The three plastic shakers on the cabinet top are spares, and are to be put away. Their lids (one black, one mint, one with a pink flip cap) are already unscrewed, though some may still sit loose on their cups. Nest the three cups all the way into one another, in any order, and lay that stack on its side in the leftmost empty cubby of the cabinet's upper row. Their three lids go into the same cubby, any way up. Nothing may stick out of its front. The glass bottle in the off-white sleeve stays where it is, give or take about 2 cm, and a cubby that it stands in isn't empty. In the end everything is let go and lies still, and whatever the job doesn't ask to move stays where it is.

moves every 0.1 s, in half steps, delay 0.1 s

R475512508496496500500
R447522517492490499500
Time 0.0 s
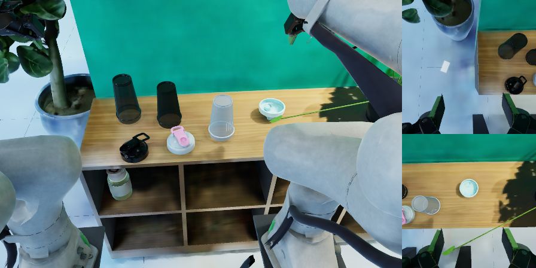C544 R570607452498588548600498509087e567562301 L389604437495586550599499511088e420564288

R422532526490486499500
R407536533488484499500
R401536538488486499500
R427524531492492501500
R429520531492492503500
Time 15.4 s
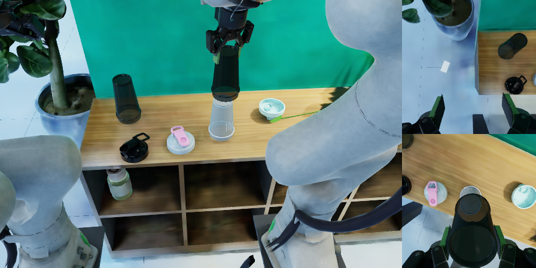C544 R519629466493599512588500548065e564537348 L389604437495586550599499511088e420564288

hold
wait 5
R498516500
R496532502498498502490
R496558502
R496580502
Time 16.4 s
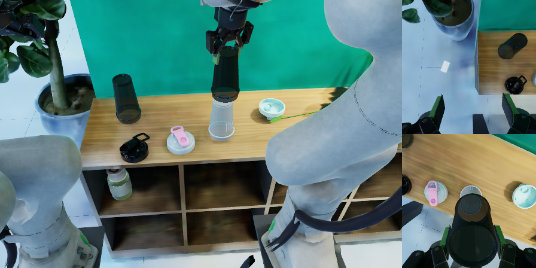C544 R518631466493599511588501548065e563536349 L389604437495586550599499511088e420564288

R498594502
R500598498
R500572496
R498562496
R498552496
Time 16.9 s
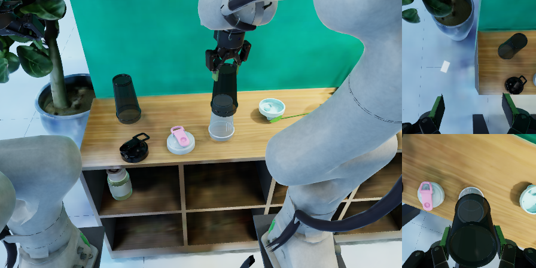C544 R518646467493599509588502548065e561536356 L389604437495586550599499511088e420564288

R498550496
R497546494
R497542494
R497536494
R498530496
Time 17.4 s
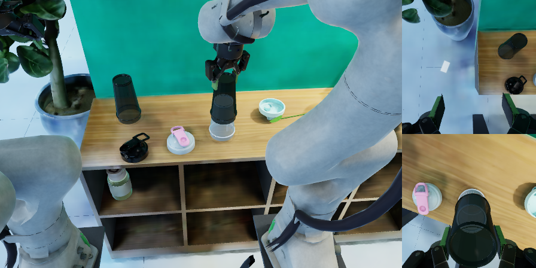C544 R518654467493599509588502547065e560536361 L389604437495586550599499511088e420564288

R499522494
R499520494
R499520494
R499524494
R499520494
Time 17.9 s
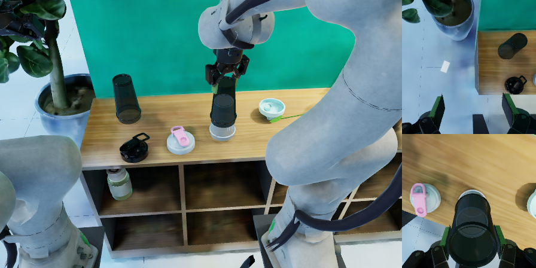C544 R518657467493599509588502547065e560536363 L389604437495586550599499511088e420564288

R497516494
R497510494
R497506494504498502522
R497504494504498502522
R497504494504498502522
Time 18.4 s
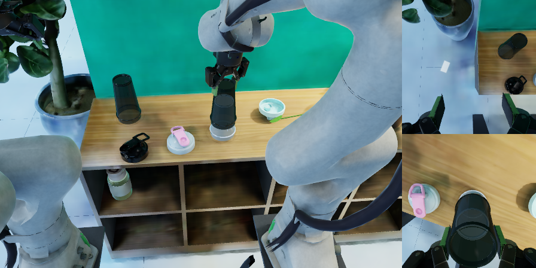C544 R518659467493599509588502547068e559536364 L389604437495586550599499511088e420564288

R499504494504498502517
R499504492
R501502492
R499498492
R499496494
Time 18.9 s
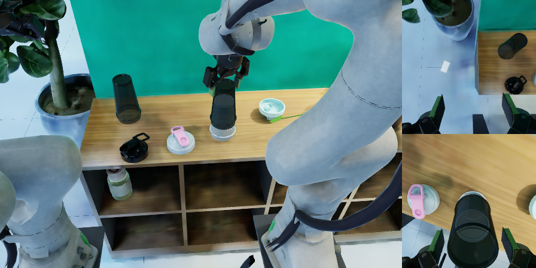C544 R518660467492599511588502548087e559536364 L389604437495586550599499511088e420564288

R500494496
R500494498
R502494498
hold
hold
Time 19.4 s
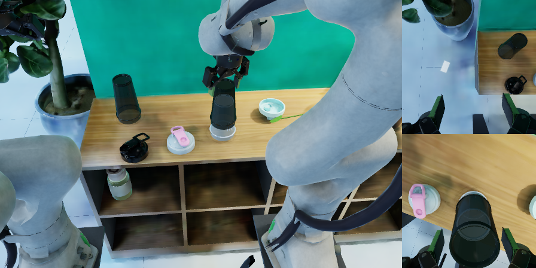C544 R518659466492599511588502548087e559536363 L389604437495586550599499511088e420564288

hold
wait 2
R500482500
R502464500
R502432500
R500406500
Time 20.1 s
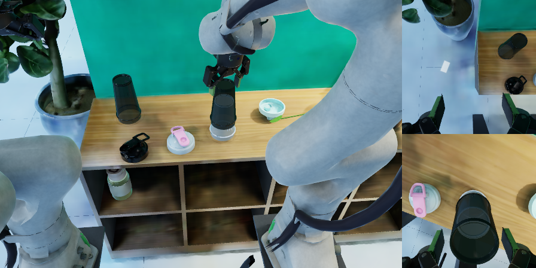C544 R518657466492599511588502548087e560536361 L389604437495586550599499511088e420564288

R500382502
R500370500
R504378496500490502500
R509388493502478502500
R511432505502466504500
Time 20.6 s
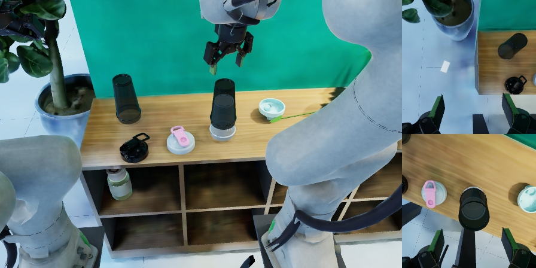C544 R519637465491599512586502551087e564536350 L389604437495586550599499511088e420564288

R512470521501458506500
R523504532499452506500
R536522539494450505500
R552534541492450503500
R562540544492450501500
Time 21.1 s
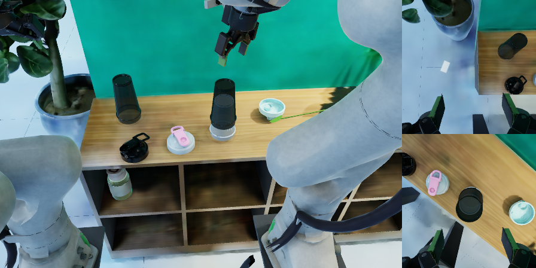C544 R523631466483598510568504574087e567537348 L389604437495586550599499511088e420564288

R568546544492450499460
R570548544492450499460
R572554541494450499460
R572556541496450500472
R552544535496464500487
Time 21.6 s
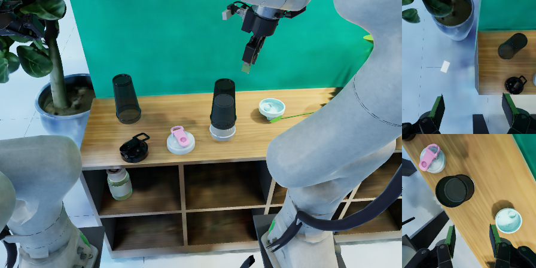C544 R537639470480598502539506592050e568536356 L389604437495586550599499511088e420564288

R554546535498466500495
R558550535498464500500
R549546533500470500500
R558554535500470502500
R564562536502468502500
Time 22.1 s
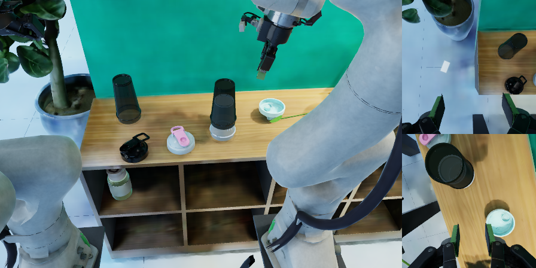C544 R547647472477597497516507598042e568536363 L389604437495586550599499511088e420564288

R560558537502470502500
R566568538503472506500
R568574538503472510500
R568574536503474512500
R572580535502478516500
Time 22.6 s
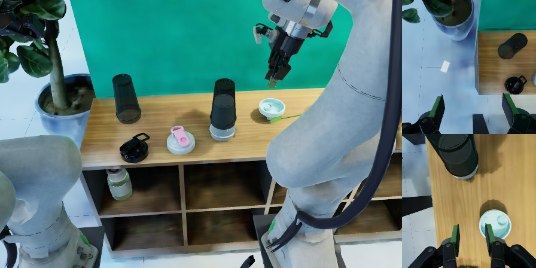C544 R556656473470595494495504600042e568537372 L389604437495586550599499511088e420564288

R569580534502480518500
R565576532500482516500
R553560525497488510500
R544552524497490510500
R536544521497492510500
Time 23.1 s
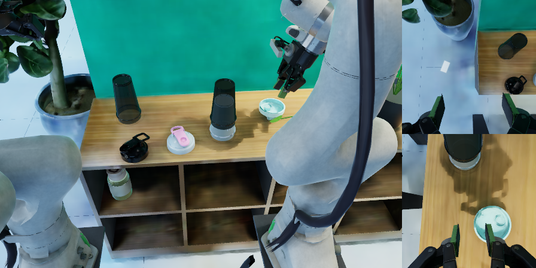C544 R566668476458590493483499598042e566540386 L389604437495586550599499511088e420564288

R534540517497492510500
R534538515497494508500
R534536515497494506500
R529534513495494507500
R529534511495496507500
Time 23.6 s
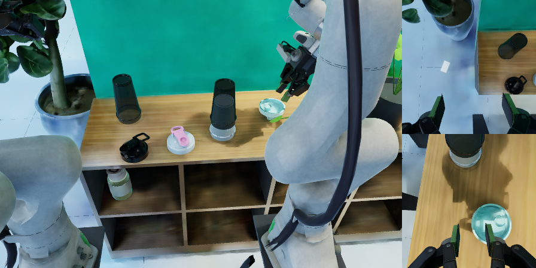C544 R568672477452587493479496598042e566542392 L389604437495586550599499511088e420564288

R529534511495496507500
R529534511496496504500
R525530510496496502500
R521526510
R517522508
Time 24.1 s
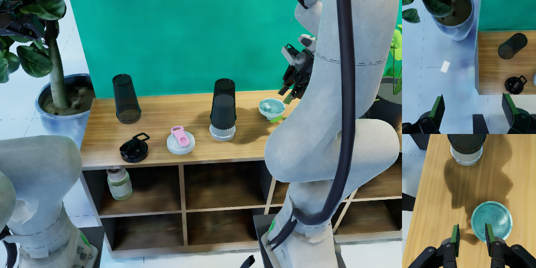C544 R570674478448585492477495597042e566544396 L389604437495586550599499511088e420564288

R515518509
R515518507
R515518507
R513518507
R511516505
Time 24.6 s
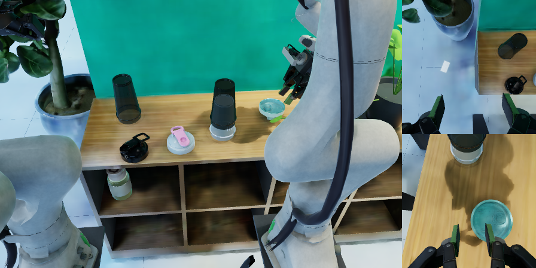C544 R571675478448585491477496597042e567545398 L389604437495586550599499511088e420564288

R504510504
hold
R498496498
R498492498
R500492496
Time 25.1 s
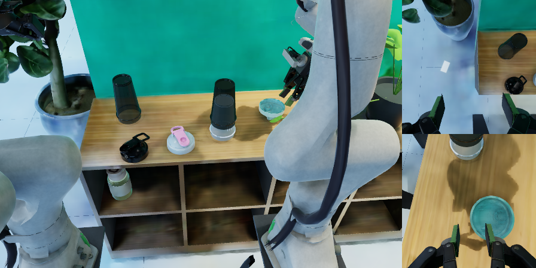C544 R572677479449585490476497597042e567546401 L389604437495586550599499511088e420564288

R500494496
R500494496
R500494496
R498494496
R498494496
R497496494
R499498494
R499500492
R499502494
R502502496
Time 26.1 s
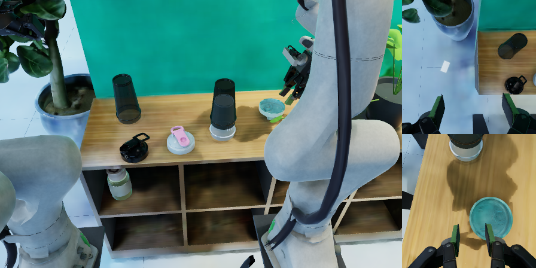C544 R572677479448585490476497597042e567546401 L389604437495586550599499511088e420564288

hold
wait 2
R494522499492500503500
R484542496486498505500
R480560496486498503500
R480574502490500503500
